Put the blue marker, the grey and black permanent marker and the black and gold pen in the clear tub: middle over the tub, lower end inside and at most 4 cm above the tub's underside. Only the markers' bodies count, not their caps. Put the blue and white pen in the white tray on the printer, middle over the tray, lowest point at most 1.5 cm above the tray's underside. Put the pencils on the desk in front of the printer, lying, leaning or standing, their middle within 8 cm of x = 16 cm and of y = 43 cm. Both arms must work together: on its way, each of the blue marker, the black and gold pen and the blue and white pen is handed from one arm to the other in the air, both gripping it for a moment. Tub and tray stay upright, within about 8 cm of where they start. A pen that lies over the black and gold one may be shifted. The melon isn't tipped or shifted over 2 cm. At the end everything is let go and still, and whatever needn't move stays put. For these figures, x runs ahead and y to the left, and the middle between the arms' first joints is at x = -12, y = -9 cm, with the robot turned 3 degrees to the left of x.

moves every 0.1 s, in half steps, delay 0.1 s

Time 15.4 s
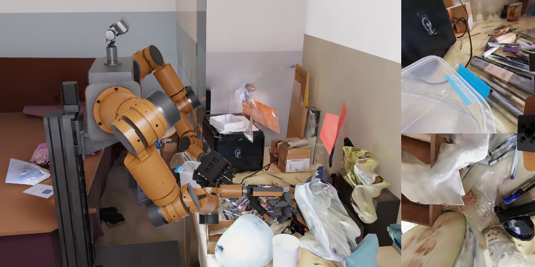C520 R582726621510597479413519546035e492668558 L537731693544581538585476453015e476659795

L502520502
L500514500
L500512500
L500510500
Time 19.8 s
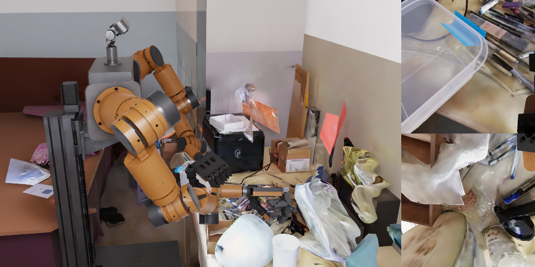C520 R582726621510597479413519546035e492668558 L521731684512599512592494460015e475660798

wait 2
L510504497510502487500
L521508495518504474500
L519506492519504474500
L521506495521504475500
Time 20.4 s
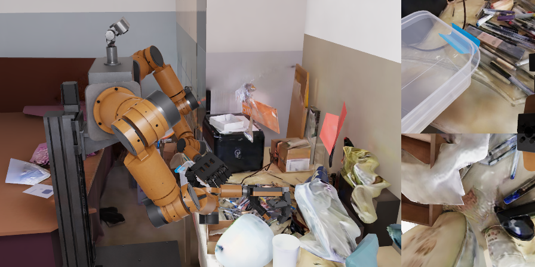C520 R582726621510597479413519546035e492668558 L524731683526594521589485457015e473661794

L521508493519504476500
L521506493519506474500
L521504493520506472500
L521506493519504474500
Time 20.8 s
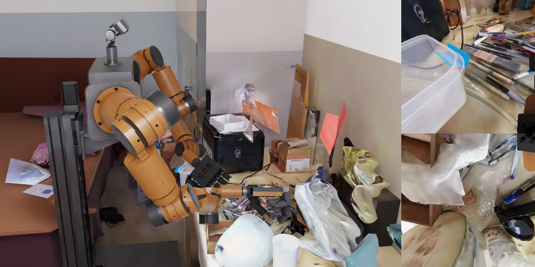C520 R582726621510597479413519546035e492668558 L529733682546582535583475450015e471662787

L511512495510502487500
L500514498
L500514500
L500514500
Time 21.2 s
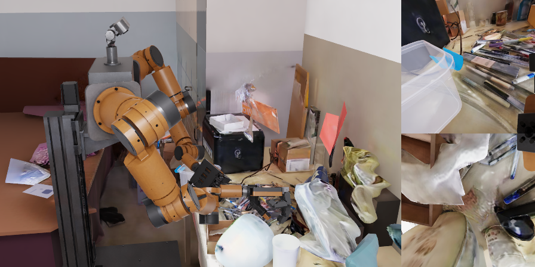C520 R582726621510597479413519546035e492668558 L532736682553576539580471448015e470661782

L500510500
L500506500
hold
hold
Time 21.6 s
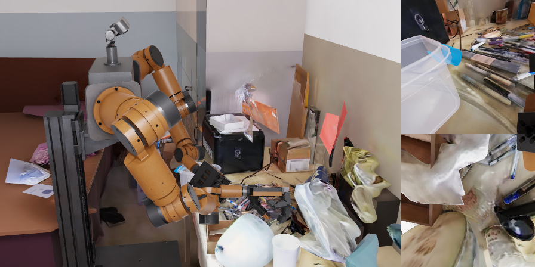C520 R582726621510597479413519546035e492668558 L532737682553575539580471448015e470660780

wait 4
L495500491
L492500483
L488500472
L483500463
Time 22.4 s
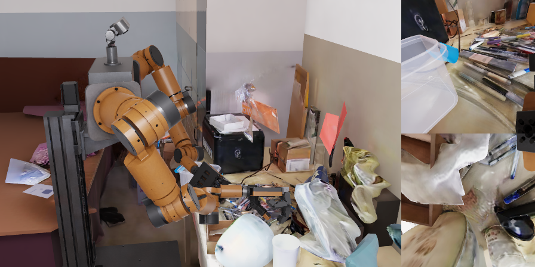C520 R582726621510597479413519546035e492668558 L531738680553575539580471447015e470660778

L481500459
L481498459
L486498470
L491498479
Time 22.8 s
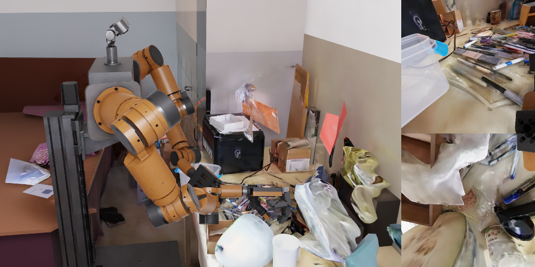C520 R582726621510597479413519546035e492668558 L527738671553575539580471447015e467657768

L495500489
hold
L500496500
L500492500
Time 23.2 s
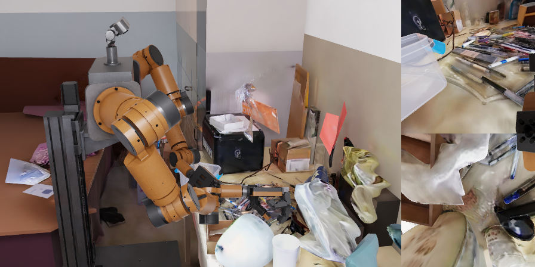C520 R582726621510597479413519546035e492668558 L526737669553575539580471447015e466657765

L500486500
L500480500e489520525
L502486512490496513500e498524546
L506494529481492524500
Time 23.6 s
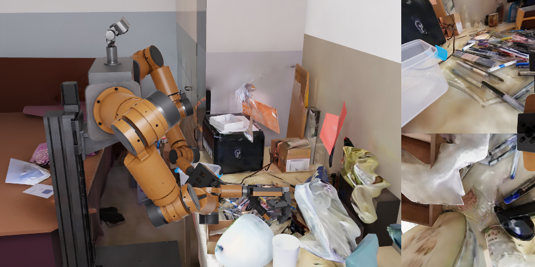C520 R582726621510597479413519546035e492668558 L526734669551577538581472448015e466659770

L508492531481494524500
L506492531481494524500
L508490531481494524500
L508492529481494524500
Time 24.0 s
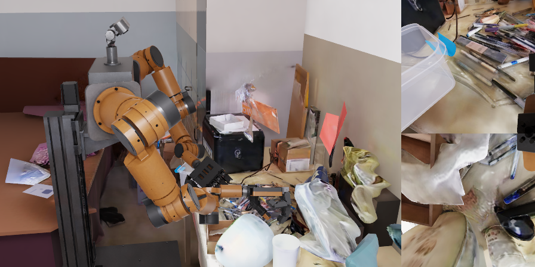C520 R582726621510597479413519546035e492668558 L527732675533591526588481457015e470661783

L508492529479494523500
L508490531479494523500
L508494519491498511500
L505500505
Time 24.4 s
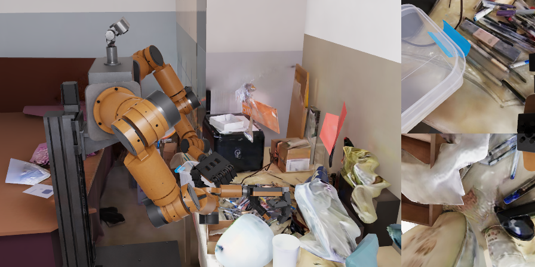C520 R582726621510597479413519546035e492668558 L528730681515598513592491463015e475660793

hold
hold
hold
L498520498500502500515
L497542494498502498515
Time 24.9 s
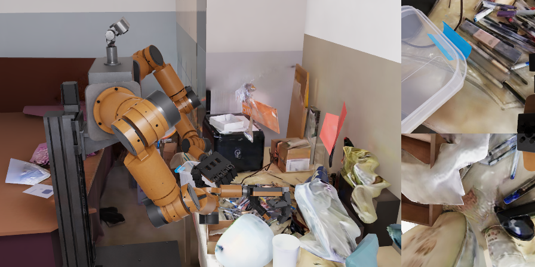C520 R582726621510597479413519546035e492668558 L528732681514598513592491462020e476659792

L501532496
L498518498
L500514500
L500514500
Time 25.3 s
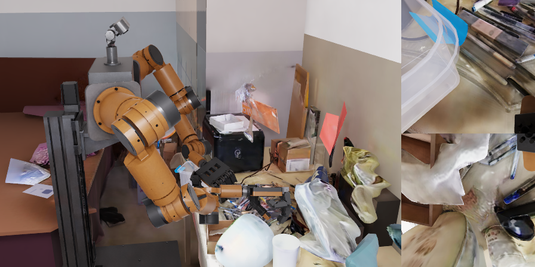C520 R582726621510597479413519546035e492668558 L528738681516598512592490462030e477658788

L500512500
L500508500
L500506500
L500506498
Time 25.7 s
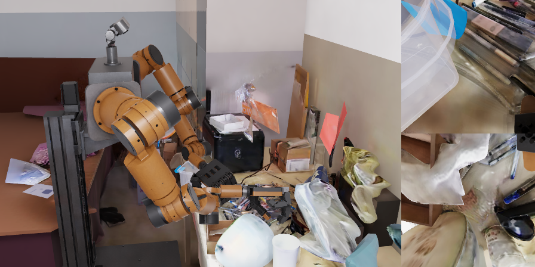C520 R582726621510597479413519546035e492668558 L528740681516598512592490462029e476658785

L500504500e507492491
hold
hold
hold
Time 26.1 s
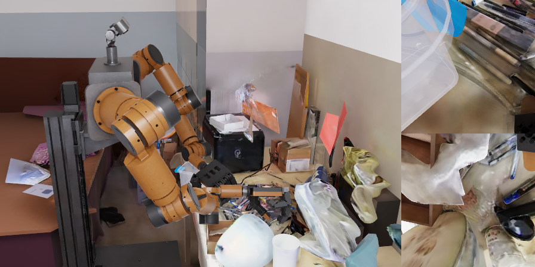C520 R582726621510597479413519546035e492668558 L528741681516598512592490462029e477657784

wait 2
L500500500500500500493
L500502500500500500493
L500502500500500500488
L500502498500502500493
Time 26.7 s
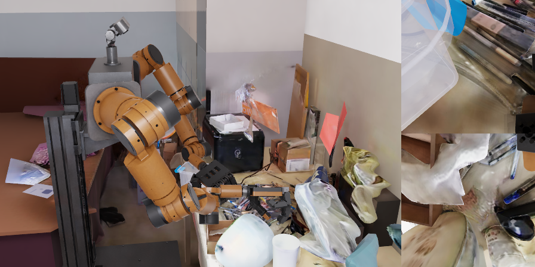C520 R582726621510597479413519546035e492668558 L528741681516598512592490462015e477657784

L500504500
L502504500500500498496
L500504500500500500495
hold
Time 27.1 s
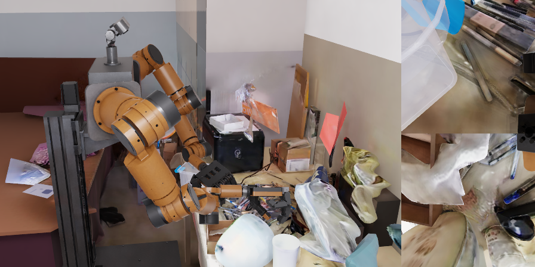C520 R582726621510597479413519546035e492668558 L528742681516598512592490461008e477656783

hold
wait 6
L500496500
L500494500
L500494500
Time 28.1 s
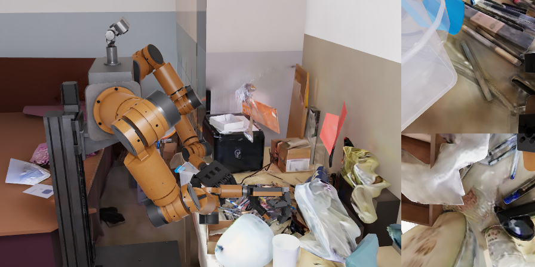C520 R582726621510597479413519546035e492668558 L528741681516598512591490461009e478656784

L500490500
L500484500
L500478500
L500474500
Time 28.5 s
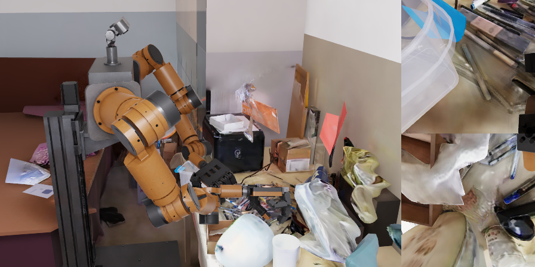C520 R582726621510597479413519546035e492668558 L528738681516598512591490461009e478656786

L500476500
L500478500
L502488500
hold
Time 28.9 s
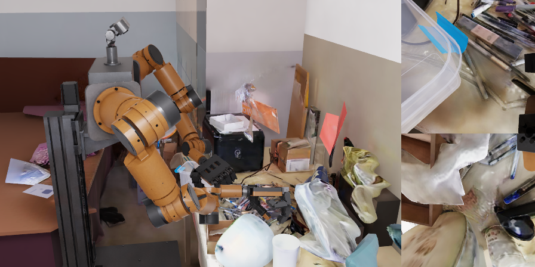C520 R582726621510597479413519546035e492668558 L528734681516598512591490461009e478657790

hold
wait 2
L500488498499498494500
L502476498496498487500
L501456504495496479500
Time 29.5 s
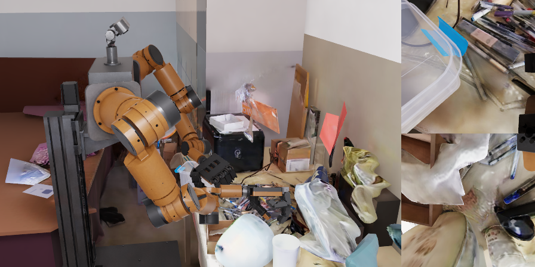C520 R582726621510597479413519546035e492668558 L528731680520597511591486462009e477658791

L503438508494494471500
L496418534500488466500
L491398557509484459500
L479410580518478470500
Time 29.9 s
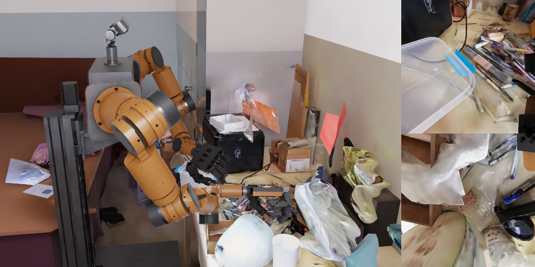C520 R582726621510597479413519546035e492668558 L529714686545588514586461467009e467665798

L485456556514484488500
L479452566516482488500e393530514
L476434610539470483500
L467456629543462496500
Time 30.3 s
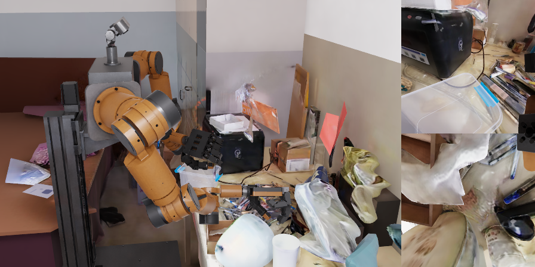C520 R582726621510597479413519546035e492668558 L526698702556574537583451472009e443672802

L467492629545462510500e265472385
L467526627546462520500e292428346
L475560602535474527500e379440389
L482582560518490529500
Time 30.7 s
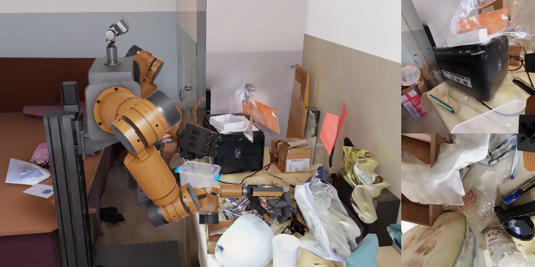C520 R582726621510597479413519546035e492668558 L520698727540557572591464478009e403667783

L488568527507502521500
L493550509498506514500e536528551
L495542509499510508500e550536579
L501538508501516504500
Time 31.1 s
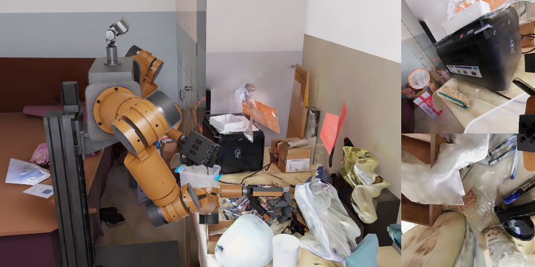C520 R582726621510597479413519546035e492668558 L518712734532558575595480475009e405668785

L499534508501514504500
L499526506499512504500
L499512504500506502500e525508538
Le512502516
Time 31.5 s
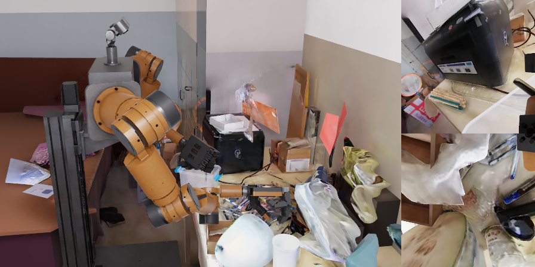C520 R582726621510597479413519546035e492668558 L517719736537559571593483467009e412672797

hold
hold
hold
Re527488497
Re553474495
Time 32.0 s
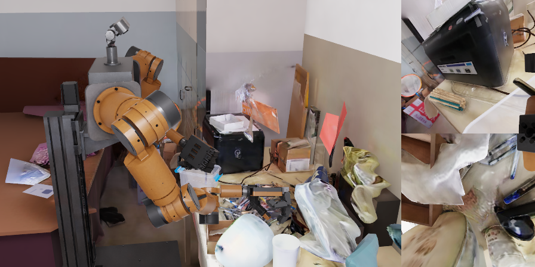C520 R582726621509597479414519547035e494667558 L518718736537559572592483466009e413672799

R502498502e561468500
R504498503e558466506
R504496503e555464509
R502496500e554460515
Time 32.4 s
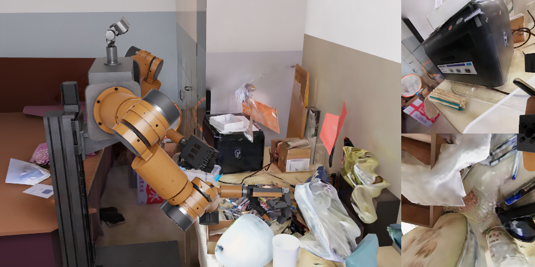C520 R582726621509597479414518547035e506661558 L518718736537559572592483466009e413672799

Re552460521
R504496501e545458526
R504496503e542458532
Re538458537
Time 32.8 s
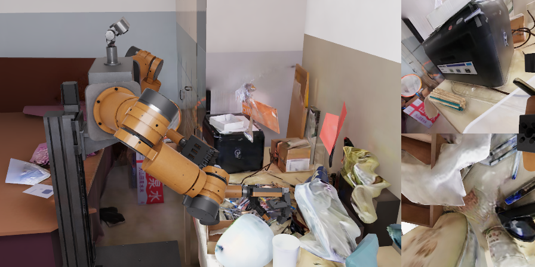C520 R582726621509597479414518547035e516652563 L518718736537559572592483466009e413672799

Re533456543
Re526456546
R502496500e520458549
Re511470538
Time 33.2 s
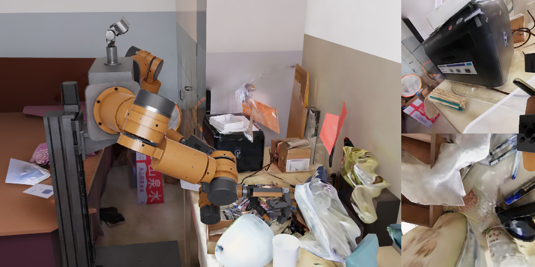C520 R582726621509597479414518547035e523643571 L518718736537559572592483466009e413672799

hold
hold
hold
hold
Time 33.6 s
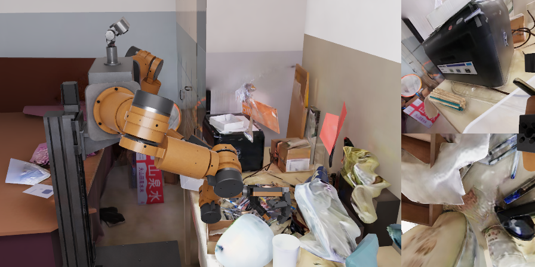C520 R582726621510597478414519546035e524639575 L518718736537559572592483466009e413672799

L500500500500500500523
L500500500500500500523
L500500500500500500506
hold
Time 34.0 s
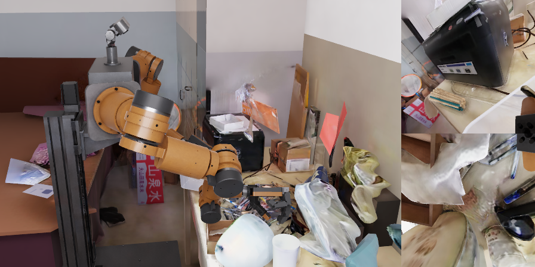C520 R582726621510597478413519546035e524639575 L518718736537559572592483466032e413672798

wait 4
L498490500500494498500
L496478497500488498500
L495466491499476496500
Re491520477 L496454487497466494500e473480416
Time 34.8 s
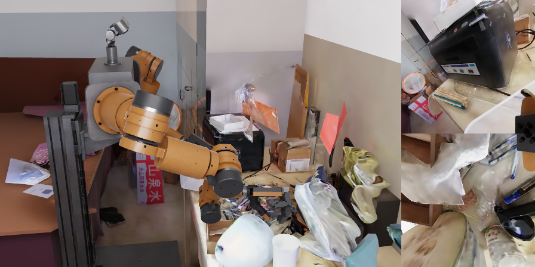C520 R582726621510597478413519546035e524640575 L517714735533558574594480473031e411671792

R516516498e485532476 L499450480495452493500e520488422
R533538494502500500500 L513436463494446487500
R537532497500496498500 L529430449483446488500
R537526495498496498500 L545422437472448484500e745480443
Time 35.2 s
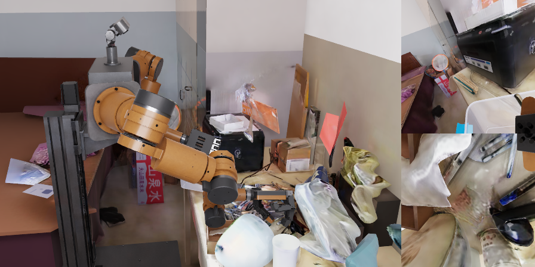C520 R587730621510597479413519546035e521644572 L517704730505562578596475514031e418668775

R539522495498496498500 L563414436458466482500
R537518495e483522492 L580404440446482479500e582474476
R521516497e481524491 L566428458439502488500
R503516496 L562438472439518492500
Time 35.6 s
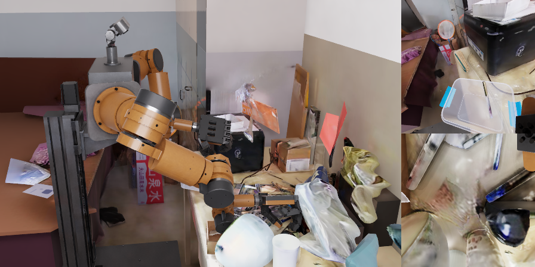C520 R595735620512597479412521543035e518648572 L530687717498587549587478543031e450665770

R498516500 L555448483440524496500
R498516500 L550452488442528498500
R498512500 L547456496445528503500e544504609
R500510500 L544460502451526506500e545494607
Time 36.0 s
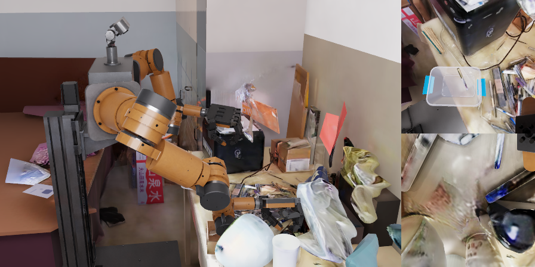C520 R595737620512597479412521543035e515651573 L542675711504600502595495531031e458669789

R500510500 L538466503461522507500
R498508500 L531476506469520508500
R498504500 L522482505477514505500
L513490506487508504500
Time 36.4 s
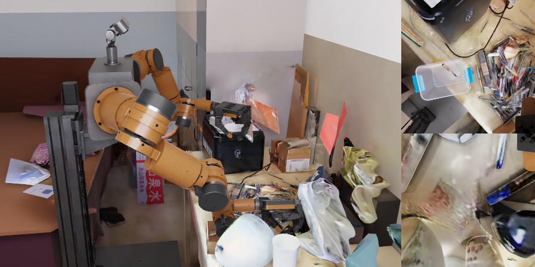C520 R595739620512597479412521543035e513653574 L549668711496596472599508514031e465667806

L506496501494504503500
Re495506493 L504498503
Re495506493
hold
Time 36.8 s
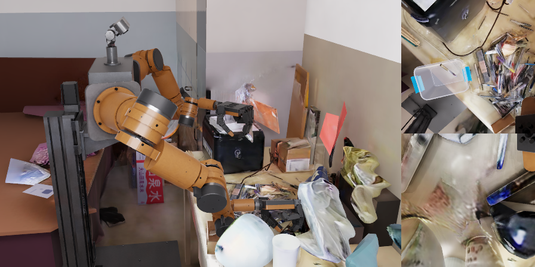C520 R595739620512597479412521543035e512653573 L551668711494595468599510511031e466666810

hold
hold
R500502500500498500493
R500502500500498500493
R500502498498500500487
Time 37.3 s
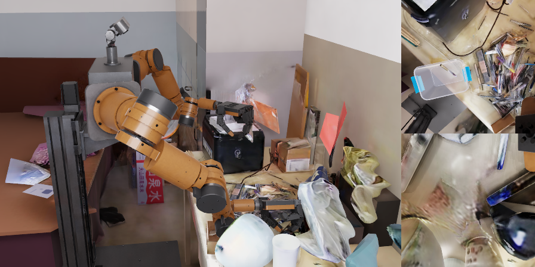C520 R595739621512597479412520543029e512653573 L551668711494595468599510511031e466666810

R500504500500500500493
R500504500500500500494
R500504498500500500492
R500504500
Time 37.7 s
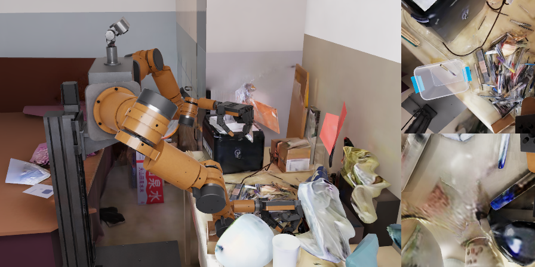C520 R595740620512597479412521543011e512654573 L551668711494595468599510511031e466666810

hold
hold
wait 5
R498498500
R498496500
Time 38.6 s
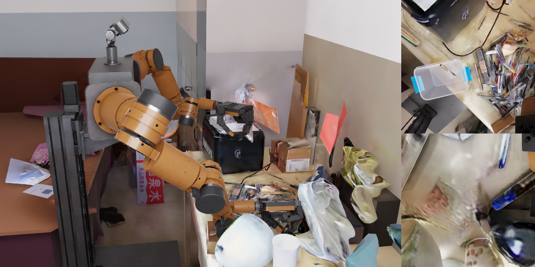C520 R595740620512597479412521543011e511654573 L551668711494595468599510511031e466666810

R500494500
R500494500
R500488500
R500484502
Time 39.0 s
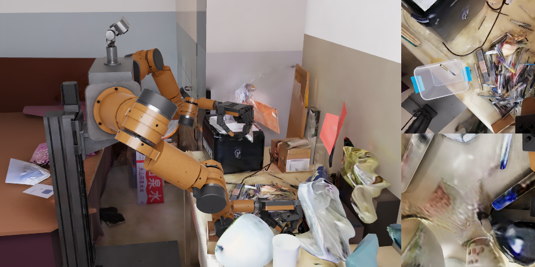C520 R594739620512597479412520543011e513653573 L551668711494595468599510511031e466666810

R496478501
R492474501
R492474503
R489476505
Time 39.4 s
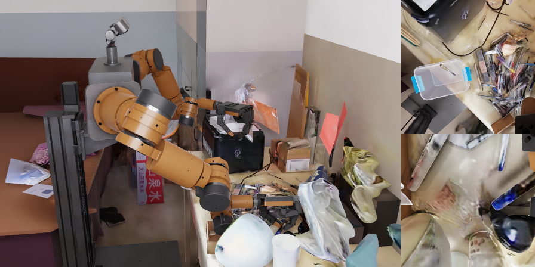C520 R593735621512597479412521542011e517650570 L551668711494595468599510511031e466666810

R494486501
Re497506494
Re493508495
hold
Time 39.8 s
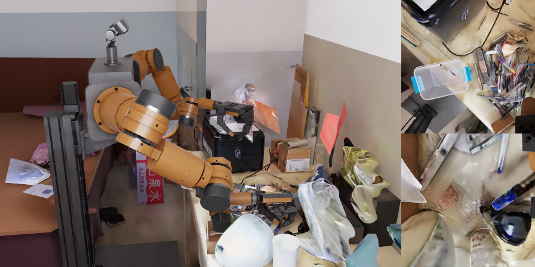C520 R592732621512597479412520542011e519648568 L551668711494595468599510511031e466666810

hold
hold
R490488503 L500500500500500500512
R477476503 L500500500500500500512
R467464508
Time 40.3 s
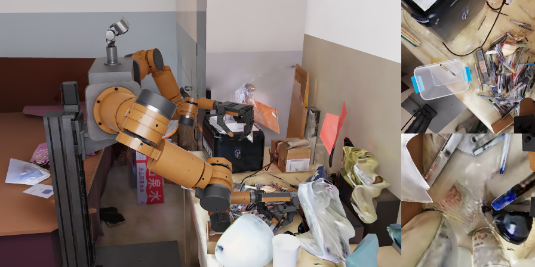C520 R590730621512597479412521543011e519648568 L551668711494595468599510511042e466666810

R460456513500500498500
R458450531503494490500
R456446547506488485500e492508499 Le511492511
R451438564507484481500e485512510 Le514490514
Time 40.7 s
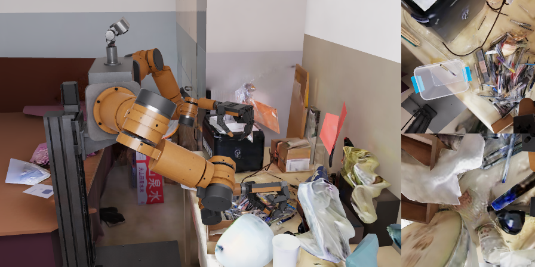C520 R581720626519596480412525540011e521646567 L551667711494594468599511511043e466665810

R445434578507482477500
R446438588507480475500
R448442592509478475500
R449450598509478475500
